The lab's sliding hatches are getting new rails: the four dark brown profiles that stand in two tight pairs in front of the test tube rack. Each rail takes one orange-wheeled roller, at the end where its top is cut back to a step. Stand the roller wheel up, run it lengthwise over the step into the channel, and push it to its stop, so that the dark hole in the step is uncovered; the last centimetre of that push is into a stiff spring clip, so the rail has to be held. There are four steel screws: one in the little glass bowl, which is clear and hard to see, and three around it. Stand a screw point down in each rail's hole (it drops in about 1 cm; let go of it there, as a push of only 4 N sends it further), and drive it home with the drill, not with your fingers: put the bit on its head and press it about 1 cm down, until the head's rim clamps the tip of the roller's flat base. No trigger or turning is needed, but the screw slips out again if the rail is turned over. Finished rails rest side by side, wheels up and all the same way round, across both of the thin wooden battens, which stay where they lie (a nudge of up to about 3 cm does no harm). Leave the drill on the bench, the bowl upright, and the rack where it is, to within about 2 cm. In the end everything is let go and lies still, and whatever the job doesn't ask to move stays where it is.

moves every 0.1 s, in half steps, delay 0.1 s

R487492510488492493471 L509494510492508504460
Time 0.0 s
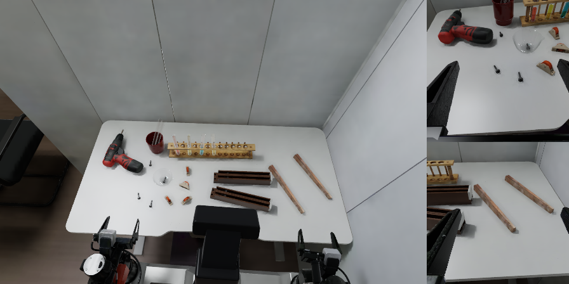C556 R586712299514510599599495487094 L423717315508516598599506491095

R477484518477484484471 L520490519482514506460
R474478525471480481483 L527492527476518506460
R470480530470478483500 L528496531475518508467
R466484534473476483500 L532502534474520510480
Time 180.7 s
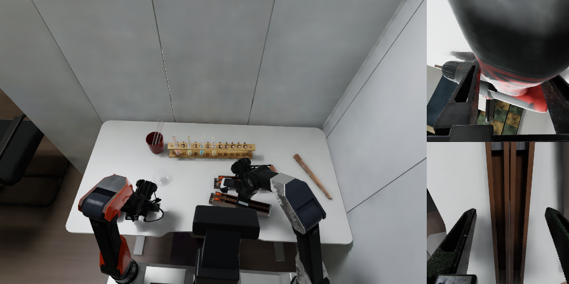C556 R528746340480598505527501596064 L412758340453582534490533406052

L480508481491498514490
L480506481491498514490
L480506481491498514490
L480506481491498514490
L480506481491498514490
L480506481491498514490
L481506482493500512490
L486506486494500508490
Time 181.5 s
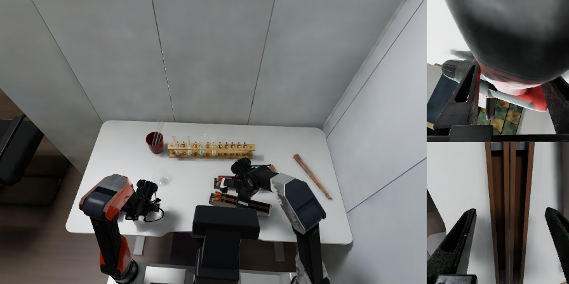C556 R528746340480598505527501596064 L411758340451580534490533406052

L492504488495500503490
L492504488495500503490
L492504488495500503490
L492504488495500503490
L492504488495498503490
L492504488495500503490
L492504488495500503490
L492504488495498503490
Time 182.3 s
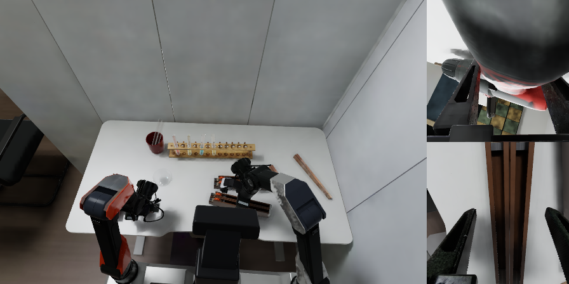C556 R528746340480598505527501596064 L411758340450580534489533406052

L493504489
L492504488
L492504488
L493504489
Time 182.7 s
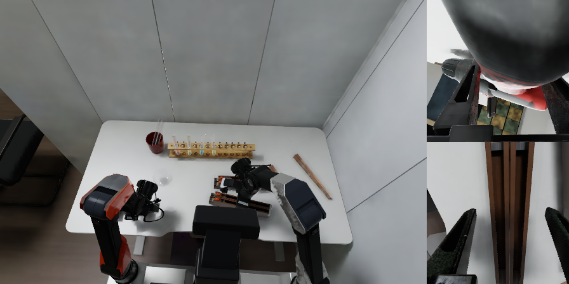C556 R528746340480598505527501596064 L411758340450580534489533406052

R500504500 L493504489495498503518
R500508500 L493504489495500503518
R500512500500498500500 L508484481496500502515
R500514497 L529462477
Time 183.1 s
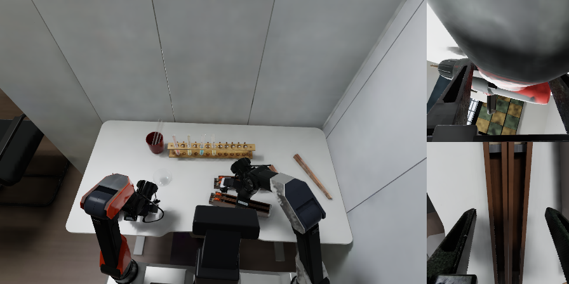C556 R527747340479598506527500596064 L409758338447579531489530405068

R501518496 L542446478496502492500
R501522496 L546442479496504486500
R503526497 L543438476491500477500
R504526495 L538438467483498470500
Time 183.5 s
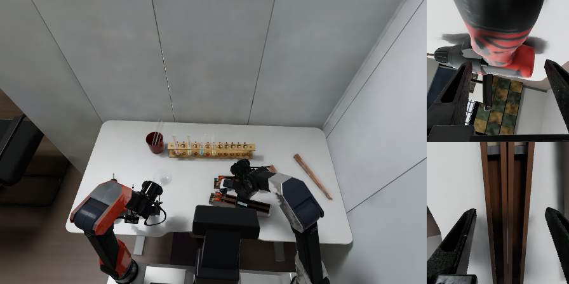C556 R527750340479598506527500596064 L414749332449582525491524403069

R504526495 L532436464483496468500
R504524495 L528436461481496466500
R503526497 L525438458481494466500
R503526497 L522438458482492469500
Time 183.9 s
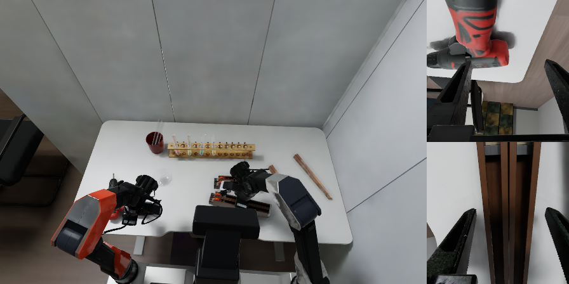C556 R527754340479598506527500596064 L420738323466594509496509400069

R504516495 L513462475490496481500
R504510495 L511466478491496482500
R503508497 L514466470487496479500
R503508497 L515464473488494480500
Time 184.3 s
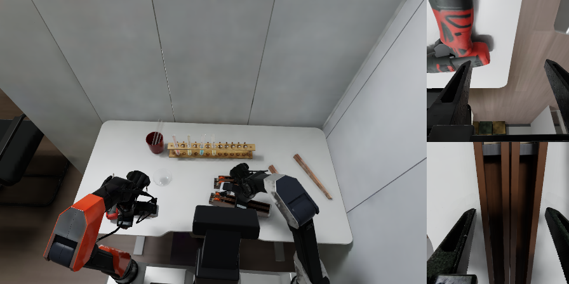C556 R527757340479598506527500596064 L422730317479598498499498400069

R503506497 L510478485493496486500
R503504497 L509482486495498488500
R503504497 L510482482493498486500
R503504497 L511480483495498488500
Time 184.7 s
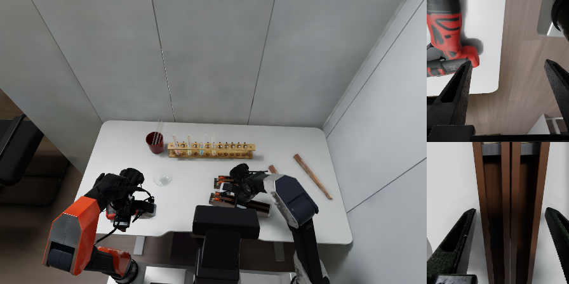C556 R527758340479598506527500596064 L423725314487599492501492400069

R503506497 L510484488495496491500
R503506497 L510486488495498491500
R503506497 L509488486495498491500
R503504497 L507488488495498491500
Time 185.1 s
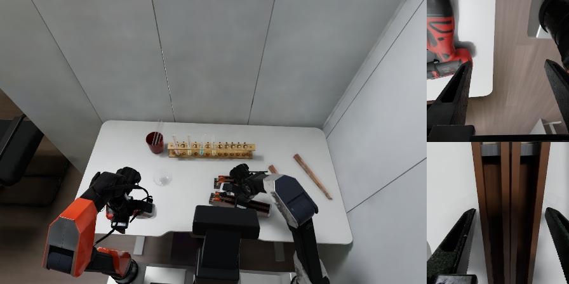C556 R527758340479598506527500596064 L424722311491599488501488401069

R503504497 L509486489496498489500
R503504497 L509492492496498492500
R503502497 L507496495
R503502497 L505498497
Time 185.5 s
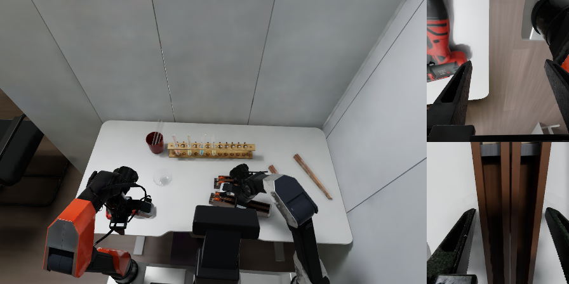C556 R527758340479598506527500596064 L425721310495599485501485401069

R503502497 L507498498
R503502497 L507500498
R503502497 L507500498
R503502497 L507500498
R503502497 L507500498
R503502497 L507500498
R503502497 L507500498
L504500498
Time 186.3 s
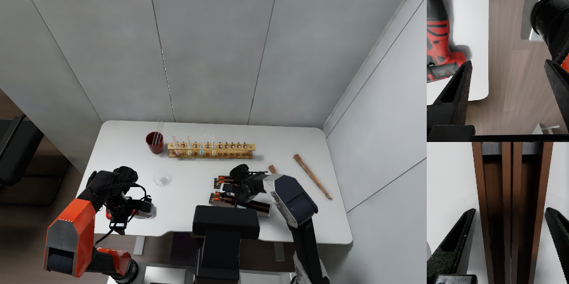C556 R527759340480598505527500596064 L425720310495599485501485401069

hold
hold
hold
R500500500500498500460
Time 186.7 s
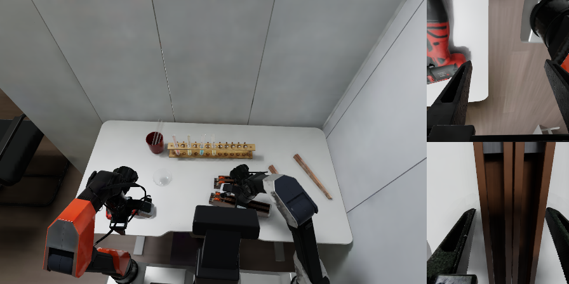C556 R527759340480598505526500596064 L425720310496599485501485401069

R500500500500498500460
R500500500500500500460
R500500500500500500460
R499500502500500500460
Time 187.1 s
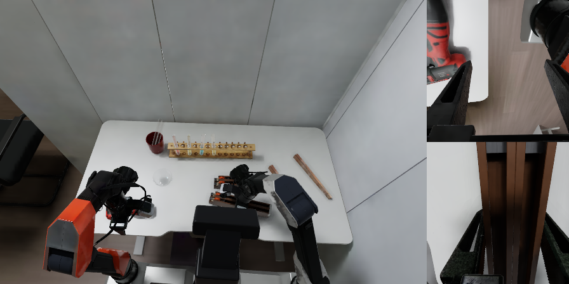C556 R527759340480598505526500597042 L425720310496599485501485401069

R500500500500500500460
R500470500
R500442500
R524434509502494501490
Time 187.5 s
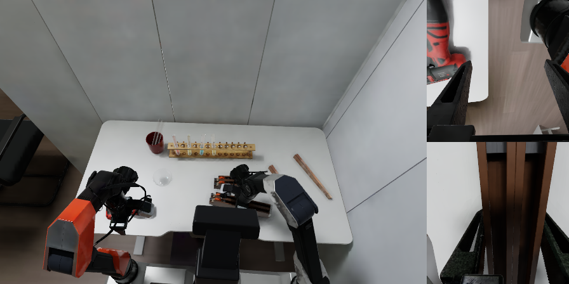C556 R529757338482598502526503597042 L425720310496599485501485401069

R541436529508486506490
R551452527507490504490
R557466522504490501490
R560470521503486503490
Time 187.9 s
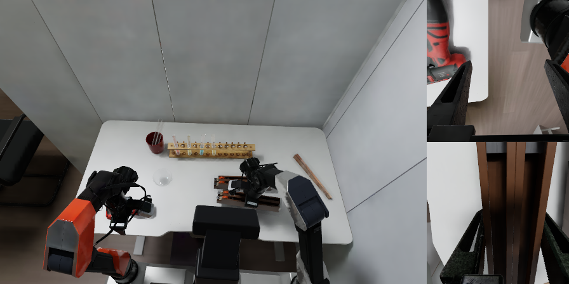C556 R537749340481598501515502599042 L425720310496599485501485401069

R569472526505488504490
R546476523505494504490
R546478520505494504490
R554480519505486504490
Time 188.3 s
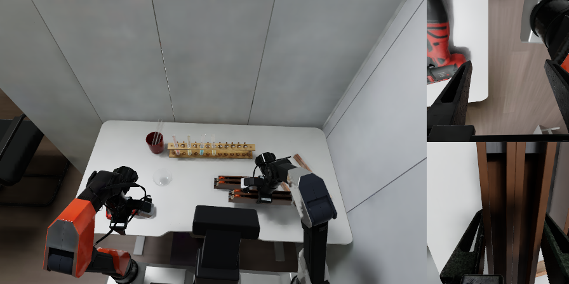C556 R548746342480598499505502600042 L425720310496599485501485401069

R573480522504486501490
R549482520504494501490
R546484520503494503490
R557486519503486503490
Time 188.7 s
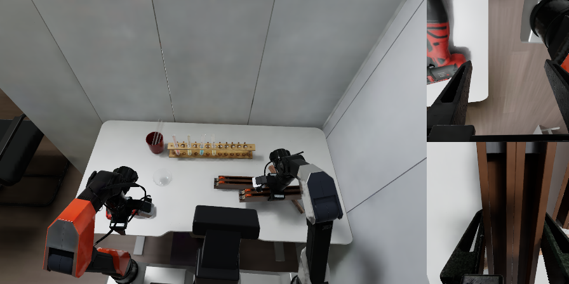C556 R559745344480598497494502600042 L425720310496599485501485401069

R575486523503488500490
R550486518503494500490
R548488517504492501490
R558488517503484503490
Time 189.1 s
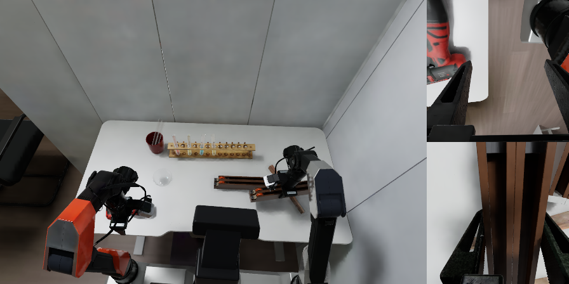C556 R570744347480598495484502599042 L425720310496599485501485401069

R576488521502488501490
R551490519
R550490518503494500490
R560490516503484500490
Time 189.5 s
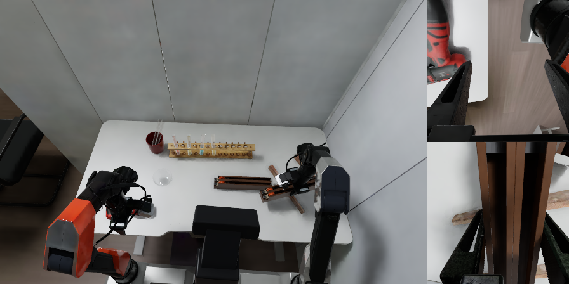C556 R581744349480598493475502597042 L425720310496599485501485401069

R577494520503486500490
R554494516503494500490
R551496514503494500490
R558498515503486500490
